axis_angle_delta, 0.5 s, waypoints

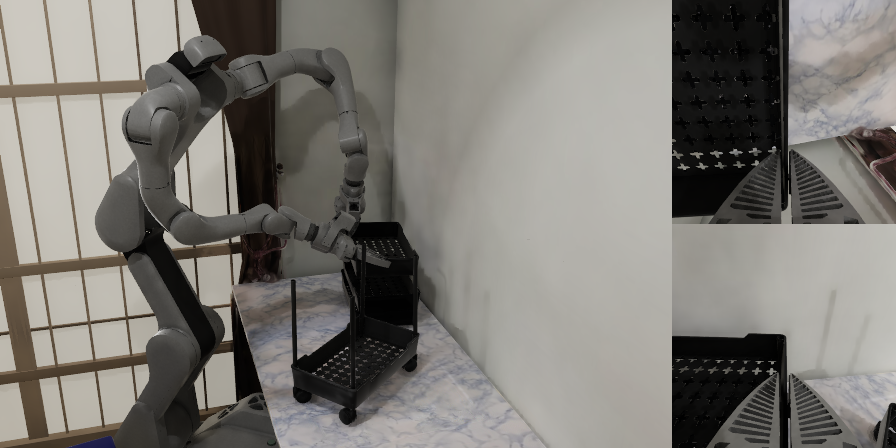R 464 254 232, 82 39 -43, 44 -90 2, 10. L 263 463 218, -22 32 -92, -90 -43 7, 9. Camera 972 -1612 1061, -32 88 -34, 94 34 0

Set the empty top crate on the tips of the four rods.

right position: -0.5 -9.2 18.6; rotation: 0.01 0.01 -1.00 7.1; gripper: 0.0
left position: 2.5 -6.6 18.7; rotation: 0.00 -0.08 -1.00 7.0; gripper: 0.0
